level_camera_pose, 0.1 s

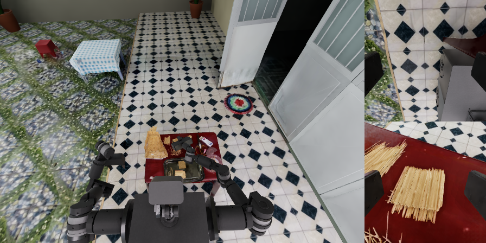R -45 1196 732, -35 65 67, 88 0 47, 79. L -473 1107 452, 1 100 -3, 100 -1 6, 86. Camera 1234, 0 79 62, 100 0 0
R489799433465565567588500547079 L382777363501600497600499506086

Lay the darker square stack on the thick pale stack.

R486800432465565567588499547080
